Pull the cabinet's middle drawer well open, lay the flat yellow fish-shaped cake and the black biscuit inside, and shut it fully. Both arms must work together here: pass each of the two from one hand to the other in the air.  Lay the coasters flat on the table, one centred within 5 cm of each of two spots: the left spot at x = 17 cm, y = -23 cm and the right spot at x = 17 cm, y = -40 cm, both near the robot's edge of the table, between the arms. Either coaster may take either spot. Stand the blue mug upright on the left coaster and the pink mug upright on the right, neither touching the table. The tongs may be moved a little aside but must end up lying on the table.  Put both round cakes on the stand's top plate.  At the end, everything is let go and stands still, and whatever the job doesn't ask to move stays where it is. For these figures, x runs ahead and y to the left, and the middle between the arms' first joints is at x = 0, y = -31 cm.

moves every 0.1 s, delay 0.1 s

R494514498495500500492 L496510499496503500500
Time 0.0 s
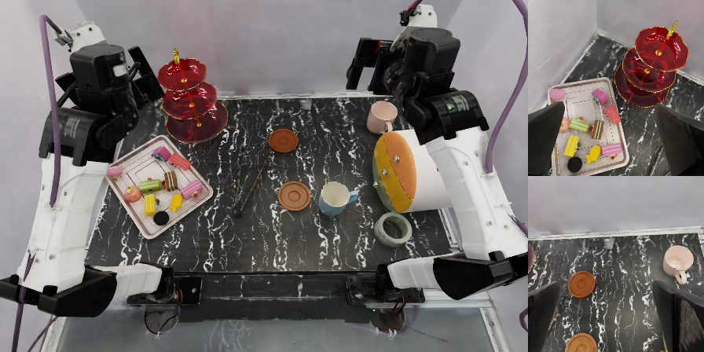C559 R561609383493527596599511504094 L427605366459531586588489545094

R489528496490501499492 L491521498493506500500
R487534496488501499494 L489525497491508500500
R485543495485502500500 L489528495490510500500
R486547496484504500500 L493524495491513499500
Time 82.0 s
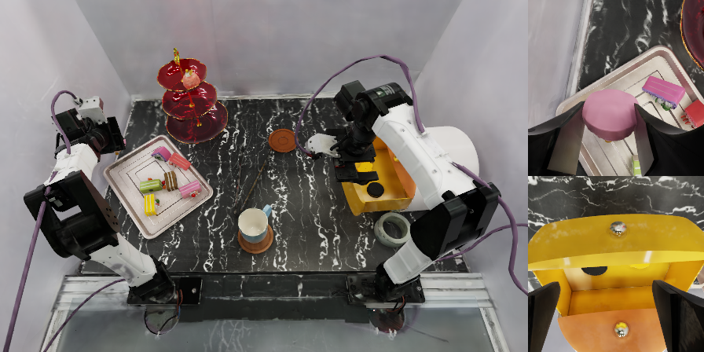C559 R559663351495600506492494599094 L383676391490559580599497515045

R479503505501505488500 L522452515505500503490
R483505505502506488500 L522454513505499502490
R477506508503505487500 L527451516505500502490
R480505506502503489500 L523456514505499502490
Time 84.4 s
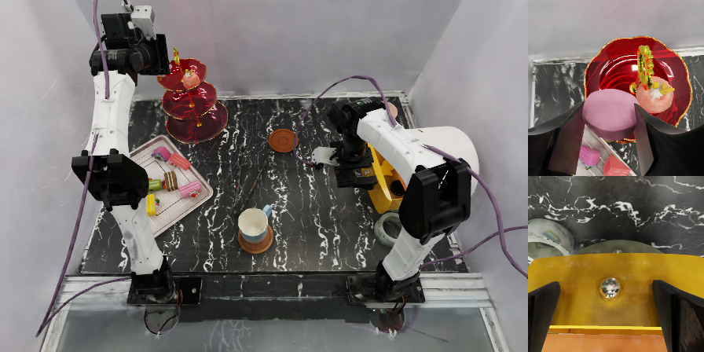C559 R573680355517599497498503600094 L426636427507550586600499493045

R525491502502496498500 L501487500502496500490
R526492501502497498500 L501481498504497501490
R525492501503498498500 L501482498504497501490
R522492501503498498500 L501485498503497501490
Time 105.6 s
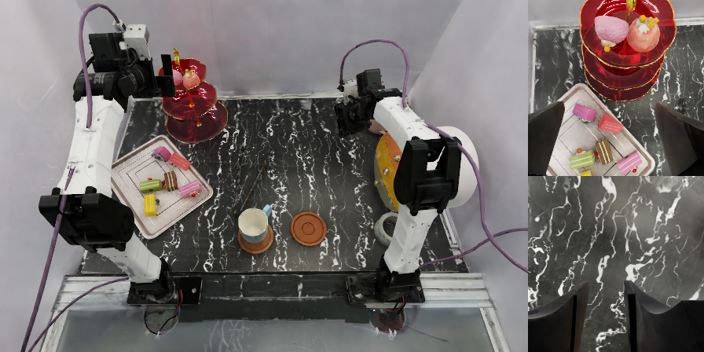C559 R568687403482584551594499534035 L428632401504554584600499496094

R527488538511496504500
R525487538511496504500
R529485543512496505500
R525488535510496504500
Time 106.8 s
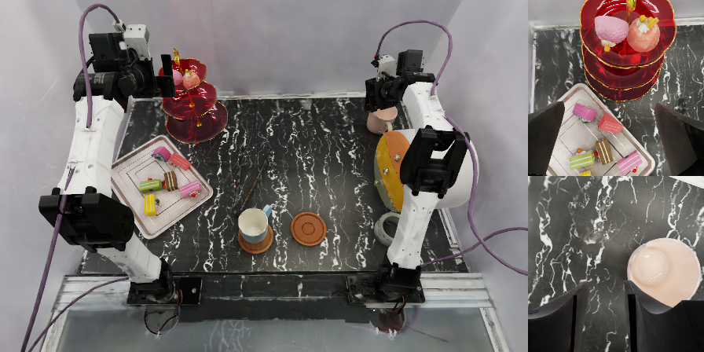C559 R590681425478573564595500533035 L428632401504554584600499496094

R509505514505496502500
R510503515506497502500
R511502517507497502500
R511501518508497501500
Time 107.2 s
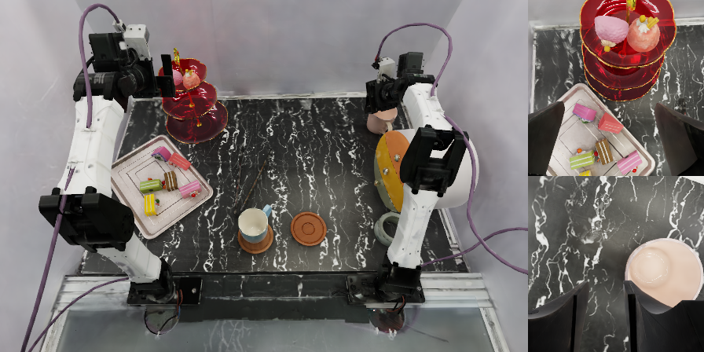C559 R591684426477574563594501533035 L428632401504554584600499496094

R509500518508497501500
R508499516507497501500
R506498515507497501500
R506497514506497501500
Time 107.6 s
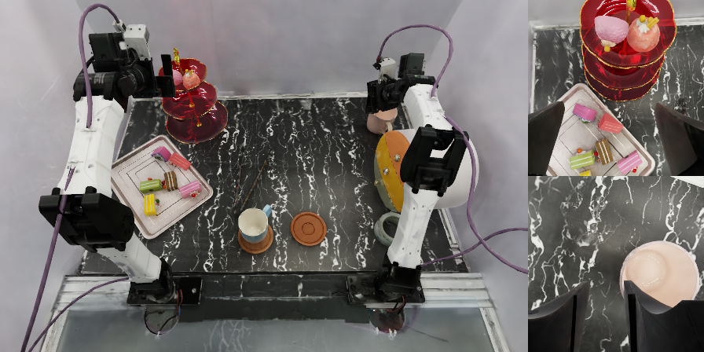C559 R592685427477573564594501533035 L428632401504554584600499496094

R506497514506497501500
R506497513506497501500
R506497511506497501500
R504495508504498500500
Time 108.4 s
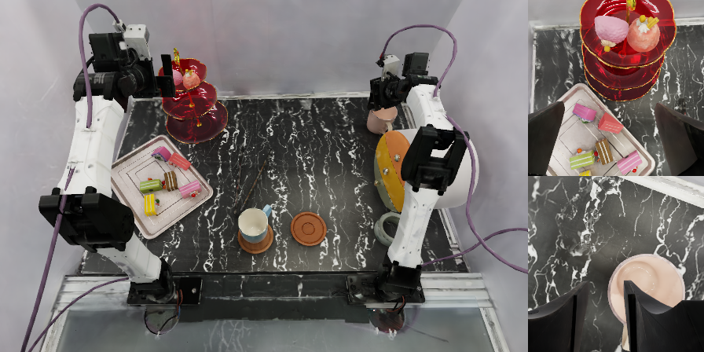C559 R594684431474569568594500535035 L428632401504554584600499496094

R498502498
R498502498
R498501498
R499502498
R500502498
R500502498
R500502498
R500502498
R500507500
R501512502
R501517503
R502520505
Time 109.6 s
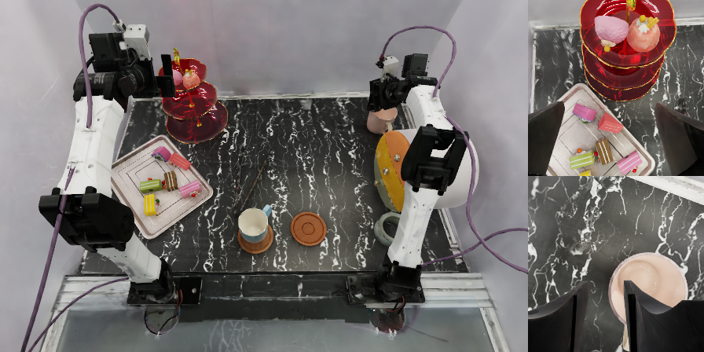C559 R594685430474569567594500535035 L428632401504554584600499496094

R502518504
R502517504
R501516504
R501516503
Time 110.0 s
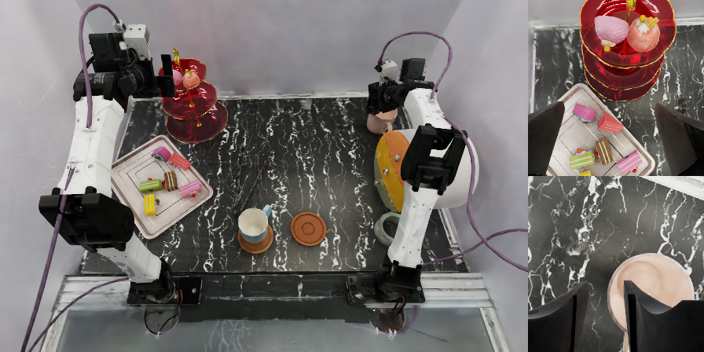C559 R594689431474569567594501535035 L428632401504554584600499496094

R501513503
R501513503
R501513503
R501515503
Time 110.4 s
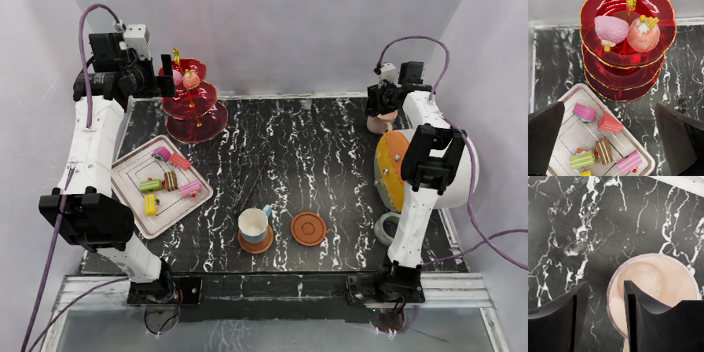C559 R594691431474569567594500535035 L428632401504554584600499496094

R501515502
R501512503
R501510502
R501508502
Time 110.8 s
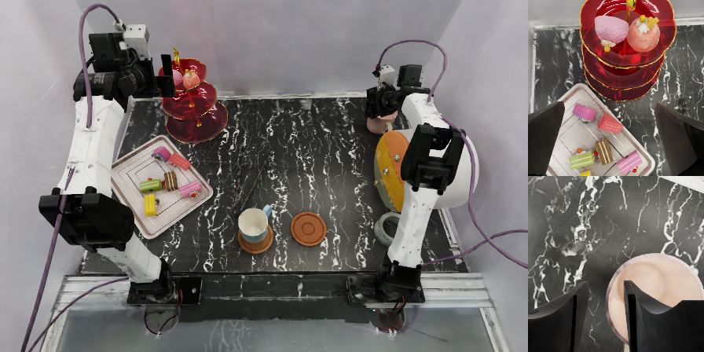C559 R594694431474569568594500535035 L428632401504554584600499496094

R501507502
R501507501
R501507501
R501507501
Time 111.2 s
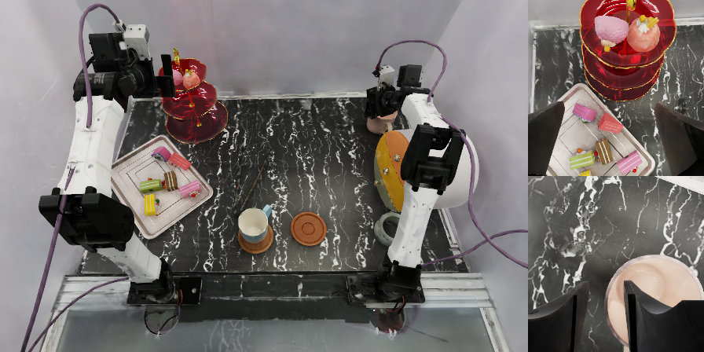C559 R595694431474569568594500535035 L428632401504554584600499496094

R501506500
R501503500
hold
hold
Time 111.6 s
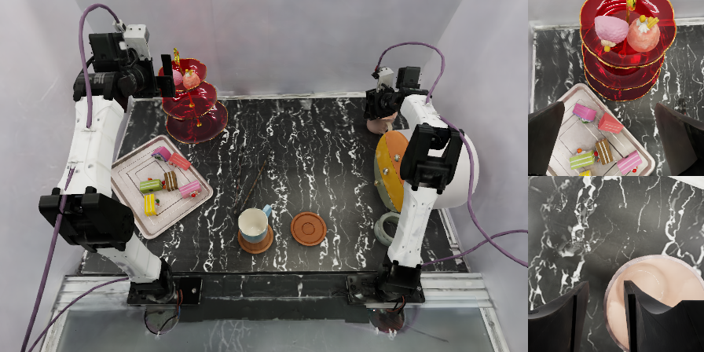C559 R595696431474569567594500535035 L428632401504554584600499496094

hold
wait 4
R500499501501500500466
R500499501501500500466
R500499501501500500479
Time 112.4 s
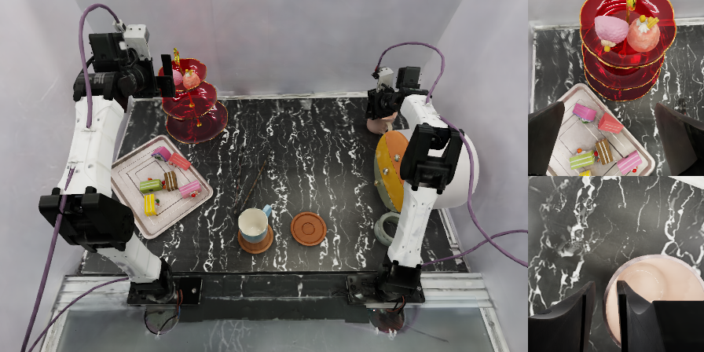C559 R595696432475569568594499535014 L428632401504554584600499496094

R497502497499499501494
R497502497499499501494
R497502497499499501494
R497490497
R497478497
R491461493
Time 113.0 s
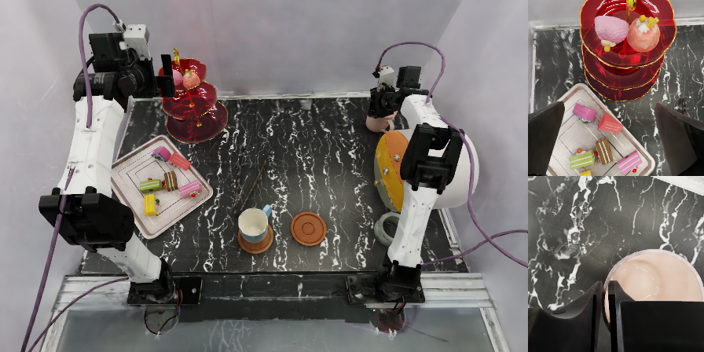C559 R596695432476569569594499534007 L428632401504554584600499496094

R486445490
R475448486
R465450484505499500495
R458452482508499499495
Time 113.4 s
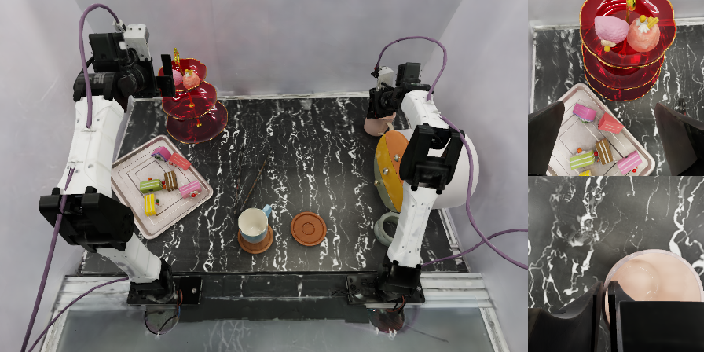C559 R592694427474574561594505534007 L428632401504554584600499496094

R466451488510500498495
R469452493513501497495
R473455496515502497495
R471457493515503497495
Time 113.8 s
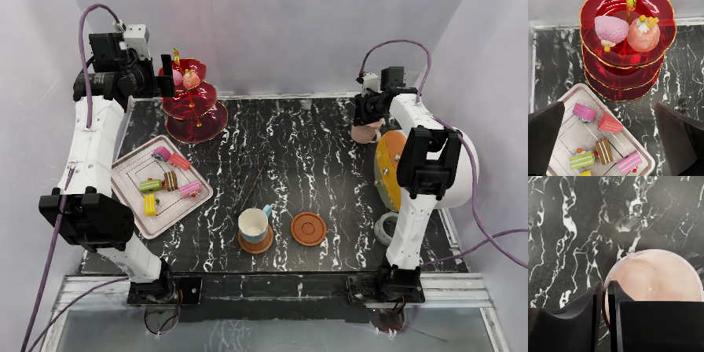C559 R578693417471577557593508537007 L428632401504554584600499496094

R477455498515503497495
R473453500516502498495
R471455499516502498495
R469458495516503498495
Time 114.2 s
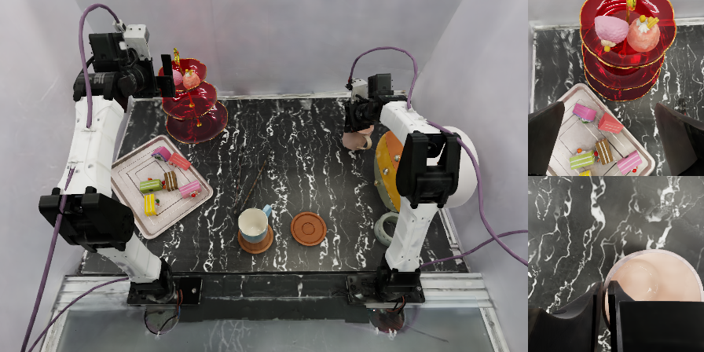C559 R569693410472577557593507537007 L428632401504554584600499496094

R474457499515503498495
R472456500516503498495
R472456500516503499495
R470459494515504499495
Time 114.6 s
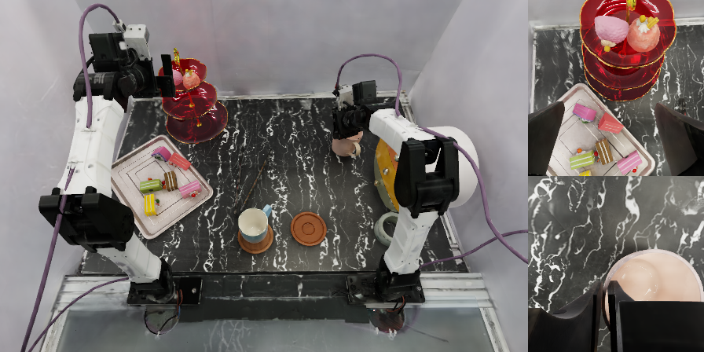C559 R559693404472577557592506538007 L428632401504554584600499496094

R475460497515503499495
R474460496515503500495
R475460494515504500495
R474462489515504500495
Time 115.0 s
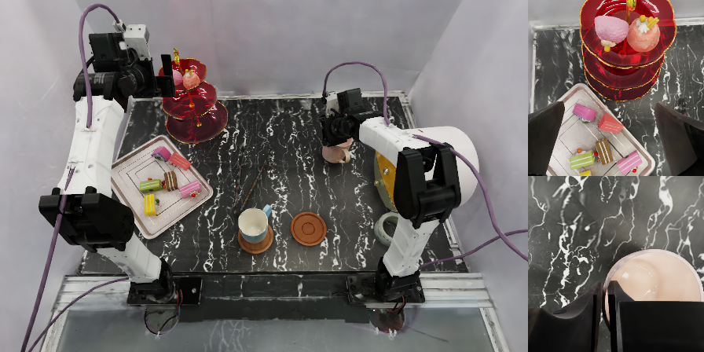C559 R549693396472578557592505539007 L428632401504554584600499496094

R478461494515504500495
R478461492515504501495
R481462490515505501495
R481465483514505501495
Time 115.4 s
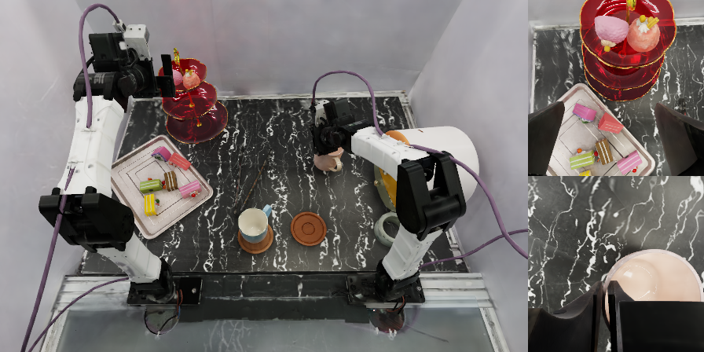C559 R541692388473577557592503539007 L428632401504554584600499496094

R483465488514504501495
R484465487514504502495
R487466486514505502495
R488468479514505502495
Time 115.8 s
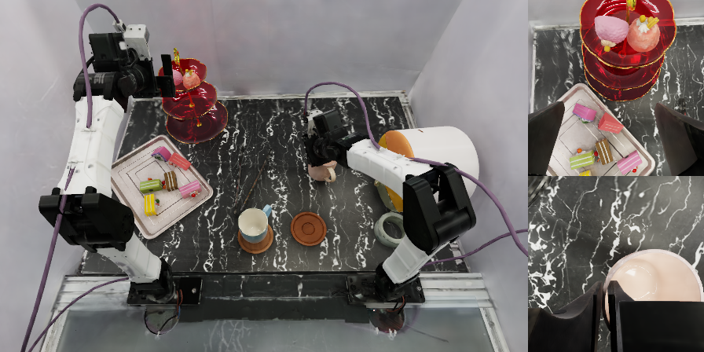C559 R536692377474577558592502539007 L428632401504554584600499496094

R489468485513504502495
R489468484513505503495
R491470483513506503495
R492474475512506502495
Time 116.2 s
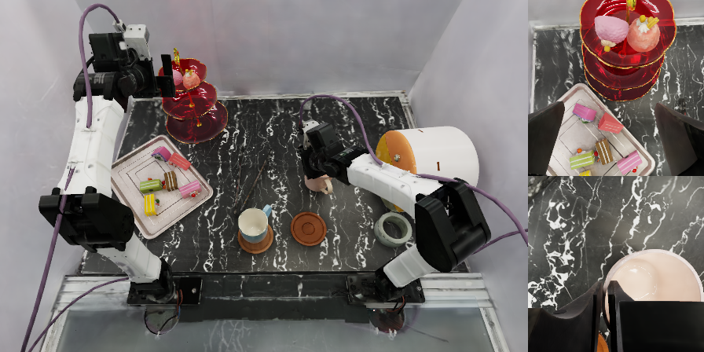C559 R532691366474576559592501540007 L428632401504554584600499496094

R492473482512505502495
R493473482511505503495
R494476480511506502495
R494479472510506501495
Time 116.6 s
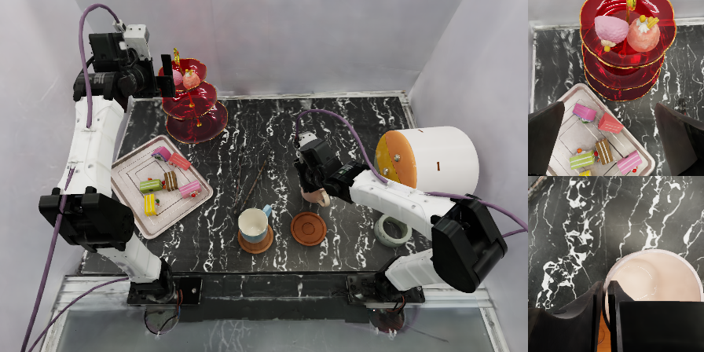C559 R528690356473575561591501540007 L428632401504554584600499496094

R495479478509506501495
R496479479509507502495
R498481479509508502495
R498483476509508501495
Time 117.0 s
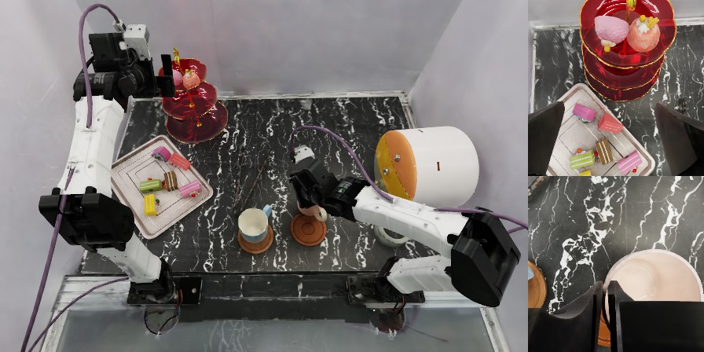C559 R525689344472574561591500541007 L428632401504554584600499496094

R497483477508506501495
R499482484508507502495
R502483491508508501495
R503483494508508501495
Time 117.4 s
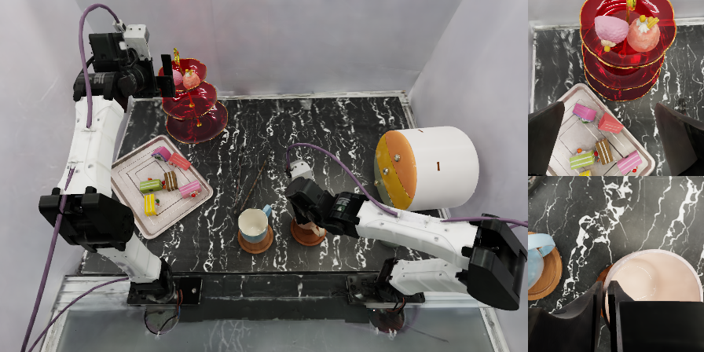C559 R522689333472574561591500542007 L428632401504554584600499496094

R503483497508508501495
R503483500508507501495
R503482502509507502495
R503482502509506502495
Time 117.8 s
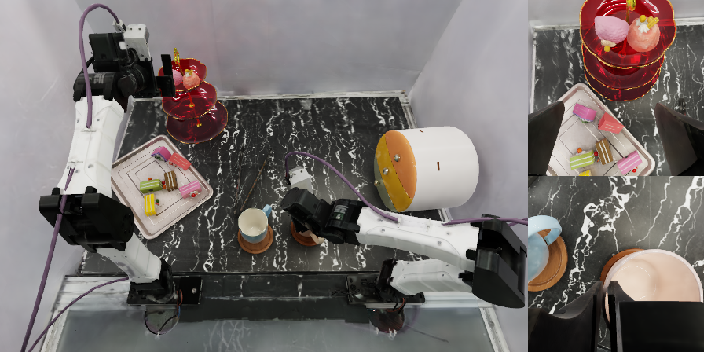C559 R521690329473574561591500540007 L428632401504554584600499496094

R502482502509506502495
R502482502509505501495
R503483504508505501495
R504483507508505501495
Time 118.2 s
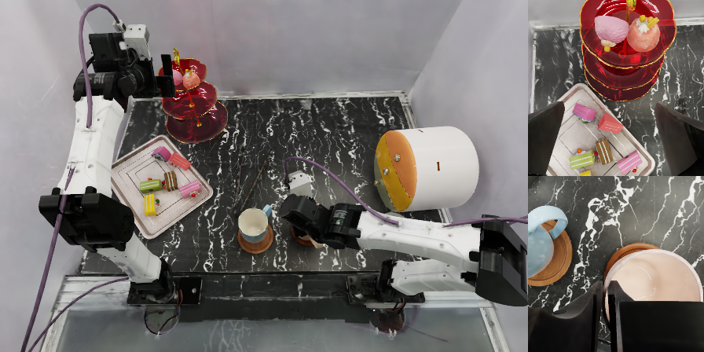C559 R520689326473574562592500540007 L428632401504554584600499496094

R504483510508505501495
R504482511509505501495
R503482511509505501495
R503482511509504502495
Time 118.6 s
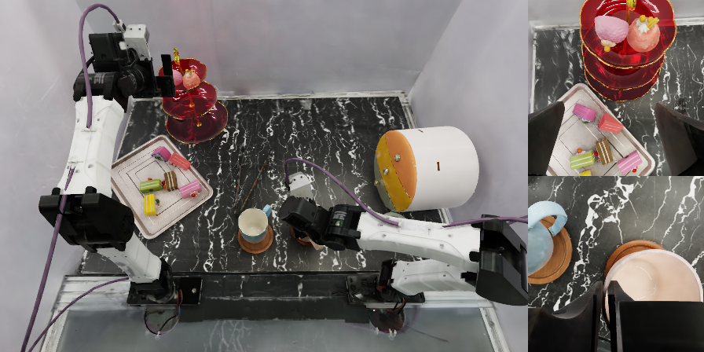C559 R521690325474574562592499539006 L428632401504554584600499496094

R503483511508504502495
R502485509507503501495
R500490507505502500495
R499494505503501500495
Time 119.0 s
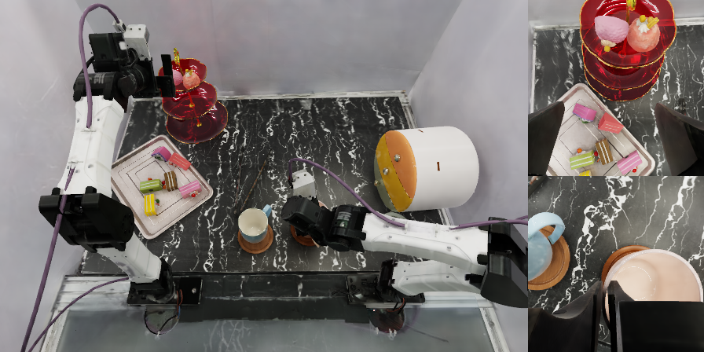C559 R522686327475570567593498536006 L428632401504554584600499496094

R497496503
R496497502
R497497501
R497499501
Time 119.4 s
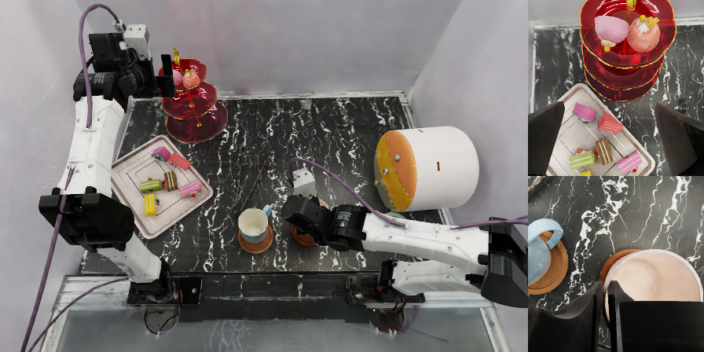C559 R522685328476569569594498535006 L428632401504554584600499496094

hold
hold
hold
hold
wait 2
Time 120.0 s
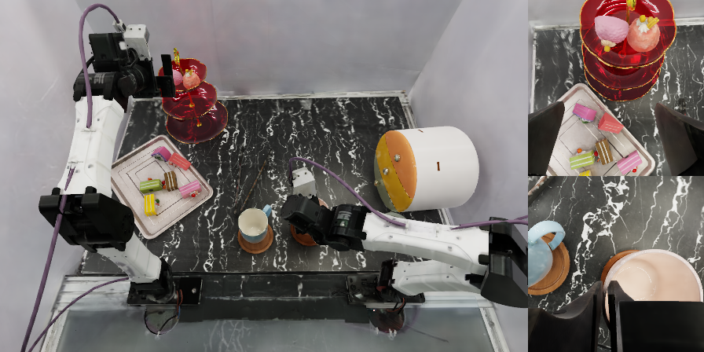C559 R522685328476568569593498535006 L428632401504554584600499496094

hold
hold
hold
hold
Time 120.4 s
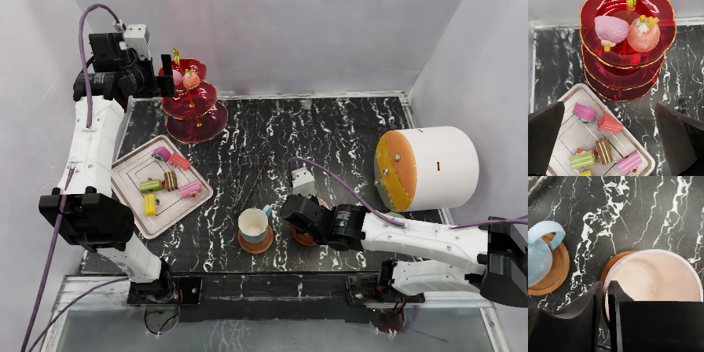C559 R521685328475568569593498536006 L428632401504554584600499496094

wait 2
R501507497
R503514495
R503520496
R505526495
R505526495
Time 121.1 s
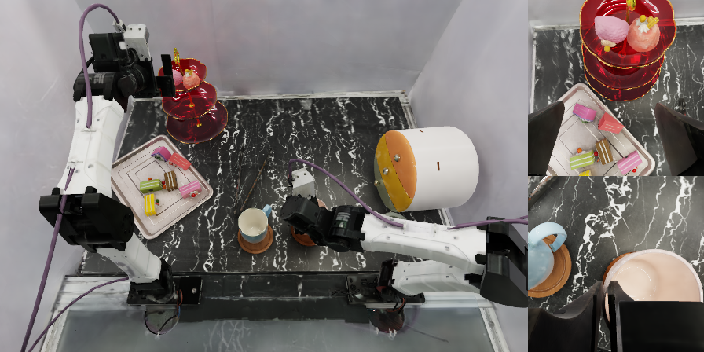C559 R521687328475568569593499536006 L428632401504554584600499496094

R503524496
R502518497
R502513496
R503509496
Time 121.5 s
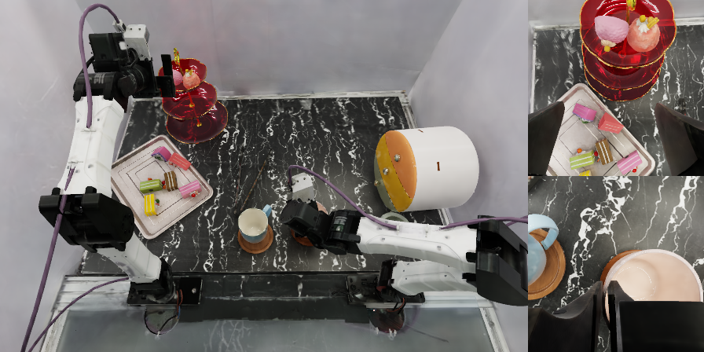C559 R521691328475568569593498536006 L428632401504554584600499496094

R504509496
R505510495499500498525
R505510495499500498525
R505509495499500498522
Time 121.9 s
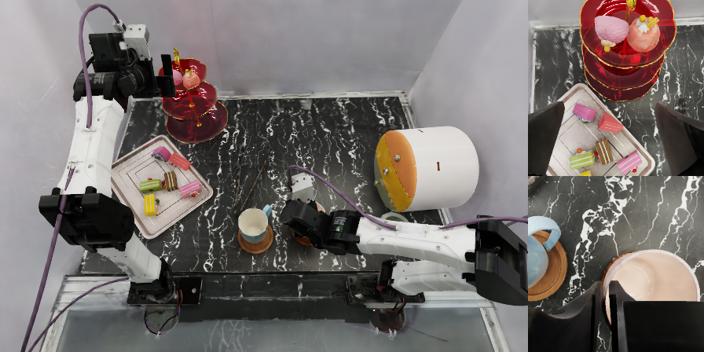C559 R521691328474567569593499536019 L428632401504554584600499496094

R508509496498501497500
R508508497498501497500
R506505498
R505504499
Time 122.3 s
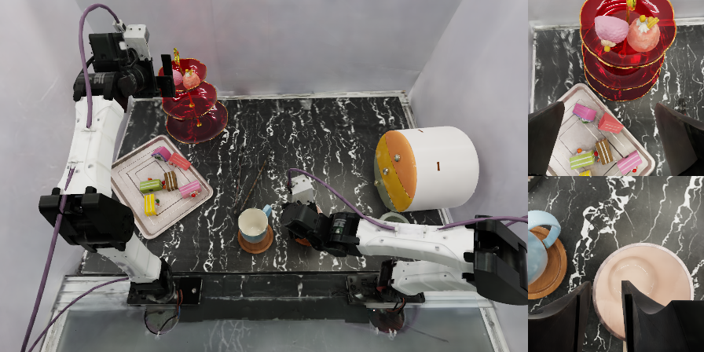C559 R521693327474567569593499537030 L428632401504554584600499496094

R504486499
R503468499
R502457500
R500450501
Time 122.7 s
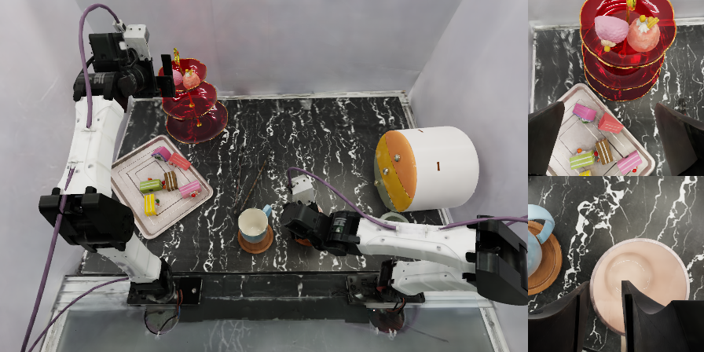C559 R522690327476569568593497536030 L428632401504554584600499496094

R503451502500501501540
R506453503500501499540
R512460515499501499540
R519467526499500499526
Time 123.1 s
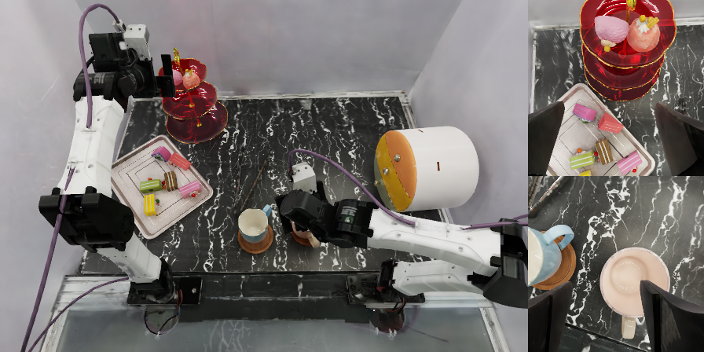C559 R521676328474568569593499536071 L428632401504554584600499496094

R521478529499499499521
R519481528499496499510
R511481524500493500500
R507479524500493502500
